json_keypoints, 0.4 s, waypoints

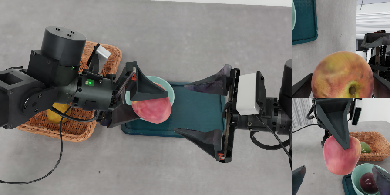R 312 -82 199, 20 94 -28, 98 -22 -2, 90. L 329 -19 183, 10 -90 -42, 0 -42 91, 72. Camera 72 -20 608, 54 2 -84, 4 -100 0
{"right": {"points": [287.3, -194.4, 232.3, 258.0, -69.8, 199.9, 365.6, -93.6, 198.2]}, "left": {"points": [316.3, 89.2, 233.2, 328.7, -38.4, 224.9, 328.4, 0.0, 141.6]}}

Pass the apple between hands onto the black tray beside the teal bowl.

{"right": {"points": [303.5, -132.1, 212.7, 276.1, -7.1, 179.8, 383.6, -32.7, 178.7]}, "left": {"points": [316.0, 89.6, 233.1, 328.4, -29.6, 206.4, 328.2, -8.2, 160.0]}}
